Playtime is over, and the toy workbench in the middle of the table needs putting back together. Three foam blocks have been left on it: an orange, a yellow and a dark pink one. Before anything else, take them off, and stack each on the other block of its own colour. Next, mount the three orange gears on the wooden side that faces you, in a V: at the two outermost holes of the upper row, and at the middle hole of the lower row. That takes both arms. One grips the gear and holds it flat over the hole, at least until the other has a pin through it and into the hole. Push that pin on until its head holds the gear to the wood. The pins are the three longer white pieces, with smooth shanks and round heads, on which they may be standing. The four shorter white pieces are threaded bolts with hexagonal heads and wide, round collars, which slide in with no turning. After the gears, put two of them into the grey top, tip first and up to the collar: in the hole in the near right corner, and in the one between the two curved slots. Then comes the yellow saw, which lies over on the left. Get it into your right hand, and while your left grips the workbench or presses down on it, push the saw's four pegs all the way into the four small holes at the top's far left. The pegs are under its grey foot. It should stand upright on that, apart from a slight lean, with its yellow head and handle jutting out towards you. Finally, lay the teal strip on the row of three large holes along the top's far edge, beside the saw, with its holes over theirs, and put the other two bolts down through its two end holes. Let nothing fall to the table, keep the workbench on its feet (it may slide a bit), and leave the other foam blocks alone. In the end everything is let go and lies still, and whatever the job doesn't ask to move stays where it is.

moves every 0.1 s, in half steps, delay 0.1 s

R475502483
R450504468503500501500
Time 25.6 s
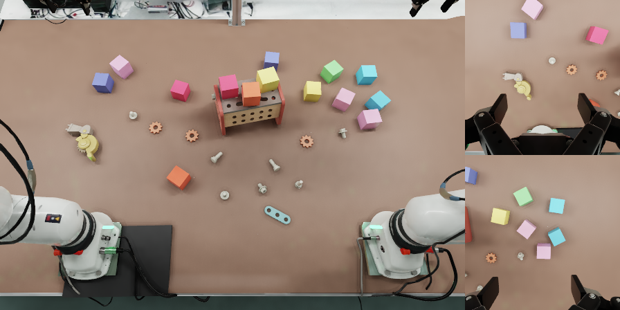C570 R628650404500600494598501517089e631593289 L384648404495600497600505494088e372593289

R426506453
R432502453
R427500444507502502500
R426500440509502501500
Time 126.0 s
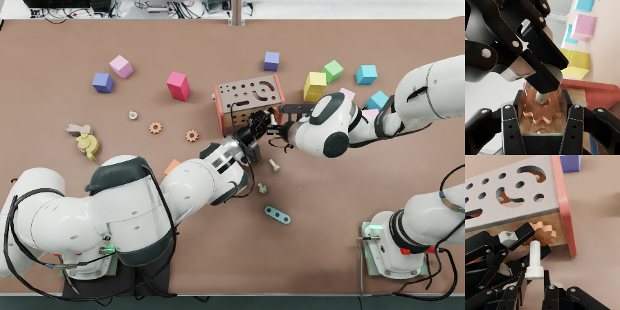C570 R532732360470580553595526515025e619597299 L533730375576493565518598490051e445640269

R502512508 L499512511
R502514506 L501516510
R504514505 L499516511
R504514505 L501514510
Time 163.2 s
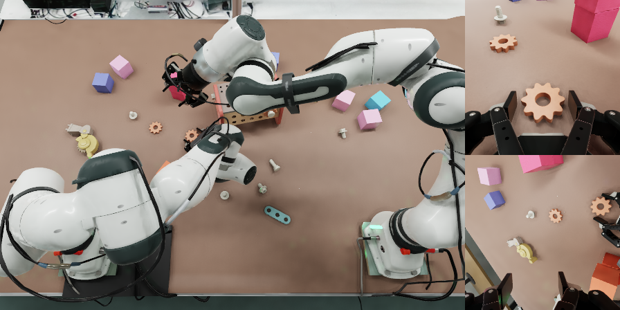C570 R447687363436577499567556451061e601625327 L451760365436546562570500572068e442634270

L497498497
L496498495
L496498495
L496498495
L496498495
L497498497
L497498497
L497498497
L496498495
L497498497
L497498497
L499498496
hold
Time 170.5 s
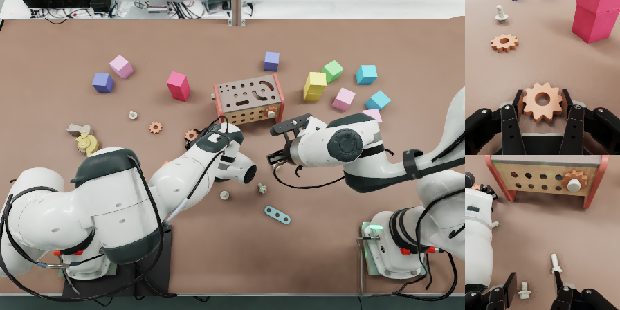C570 R532717326477593530592510539051e647596296 L451759365436547561569500572051e442633271

R499546492511488503500
R499550492511486503500
R499554492511484503500
R503562489511484501500
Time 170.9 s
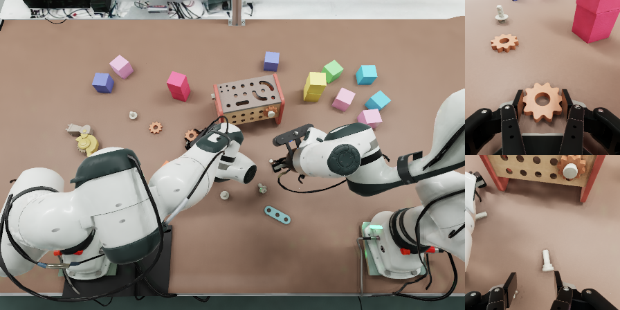C570 R536726325479592532591506542051e640594293 L451759365436547561569500572051e442633271

R501554489508486499500
R498548488508486499500
R492542488507486502500
R489536487505486503500
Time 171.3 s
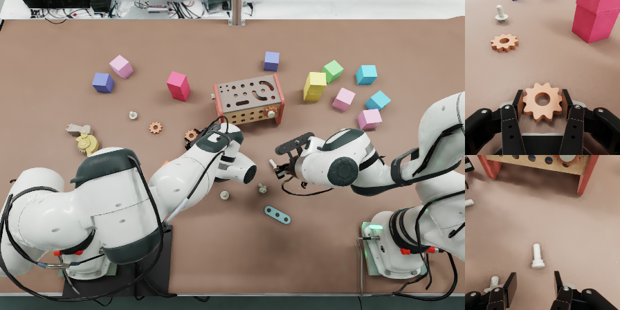C570 R540737324481591535589501545051e628593287 L451759365436547561569500572051e442633271

R487530487503486503500
R484522488503488503500
R478514490503488503500
R475510489501488504500
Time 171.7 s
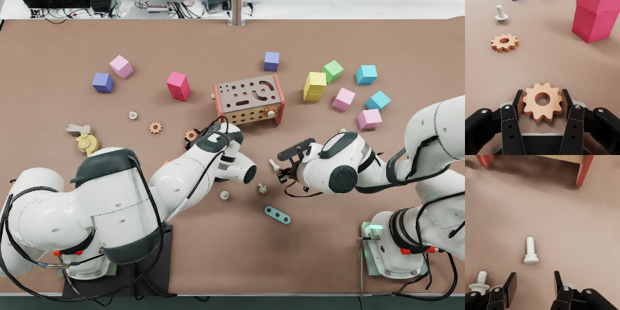C570 R543742323482591537589499546051e620593284 L451759365436547561569500572051e442633271

R473508488501488504500
R472508486502488506500
R472508486502488506500
R470504485499488504500
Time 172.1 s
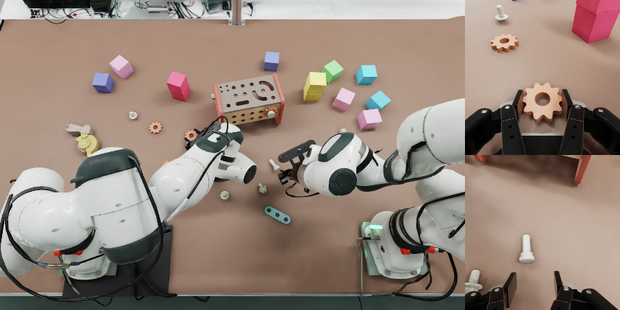C570 R545745323482591538588498547051e615593281 L451759365436547561569500572051e442633271

R468500485499488504500
R466496486499488504500
R465492484498488507500
R465492482498488507500
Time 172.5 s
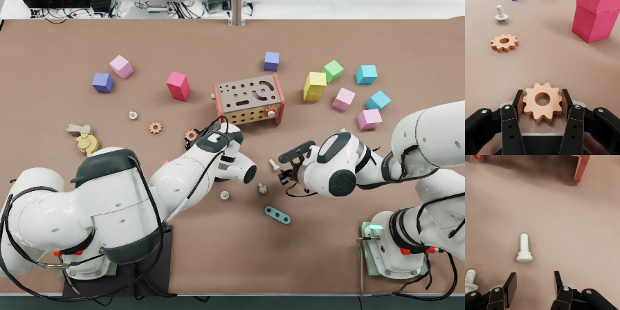C570 R545746324483591538588497547051e612594280 L451759365436547561569500572051e442633271

R465490482498490507500
R470492486499492504500
R480496490501494502500
R489500493
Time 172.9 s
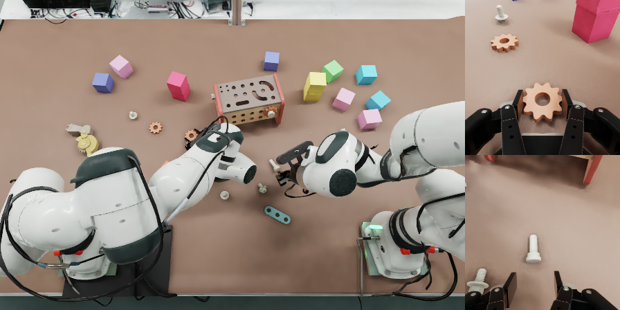C570 R541745322479591536586500551051e611594279 L451759365436547561569500572051e442633271

R497502497
hold
hold
hold
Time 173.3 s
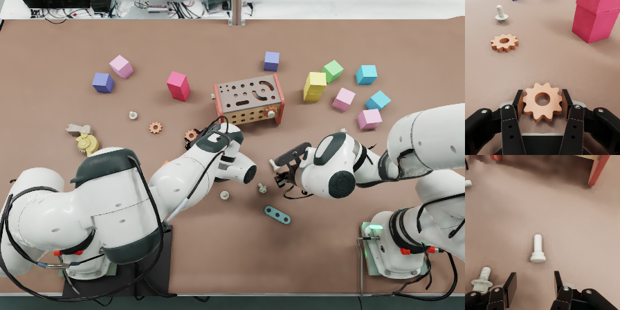C570 R541745321479591537586499552051e610594279 L451759365436547561569500572051e442633271

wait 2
R497508505
R495518510
R494530515
R494538521
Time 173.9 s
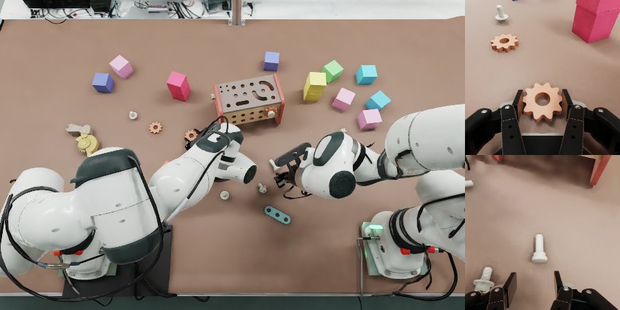C570 R540746321477590536585501552051e606595277 L451759365436547561569500572051e442633271

R495542525
R495540523
R495536523
R492530521
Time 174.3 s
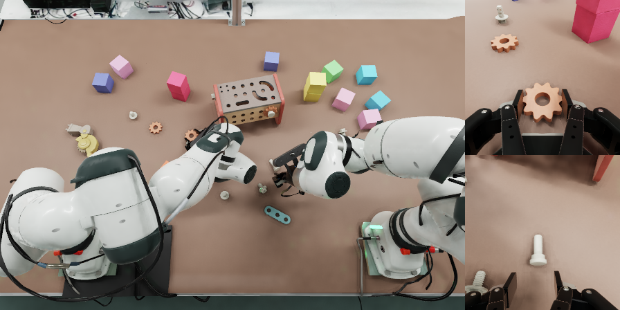C570 R539752323479590537585499552051e596599275 L451759365436547561569500572051e442633271

R490526522
R490520522
R490516520e493510538
R490512520e498506539
